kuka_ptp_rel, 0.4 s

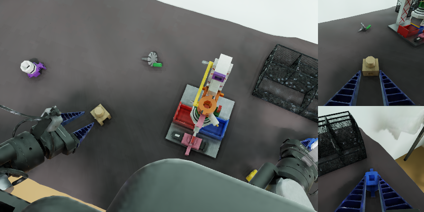R joints -10 -31 36 -99 35 63 -3, 433 -309 44, 78 -39 -50, -45 -89 -1, 26. L joints 28 61 -26 -103 33 -21 86, 273 297 64, 81 -41 -43, -45 -89 0, 41. Camera 114 21 892, 30 12 -95, 36 -93 0

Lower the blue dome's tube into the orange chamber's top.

R: PTP_REL {A1 0.13, A2 -0.43, A3 -0.22, A4 -1.56, A5 -0.71, A6 1.02, A7 -0.81}
R: GRIP(15.3)
L: GRIP(40.4)
